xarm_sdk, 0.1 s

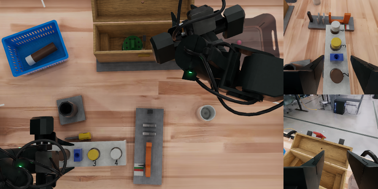R 238 -87 232, 82 30 -49, 36 -93 1, 40. L -66 176 114, 2 -67 -74, -100 -3 0, 49. Camera 2 1 858, 11 0 -99, 0 -100 0
right.set_servo_cartesian([238.4, -86.7, 232.1, 178.7, -60.7, 21.9])
right.set_gripper_position(421)
left.set_servo_cartesian([-66.2, 176.1, 114.5, 179.9, -42.1, -88.5])
left.set_gripper_position(517)

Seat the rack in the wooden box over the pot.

right.set_servo_cartesian([238.3, -86.0, 233.7, 178.8, -60.8, 22.0])
right.set_gripper_position(425)
left.set_servo_cartesian([-66.4, 174.3, 108.6, 179.9, -42.0, -88.6])
left.set_gripper_position(525)
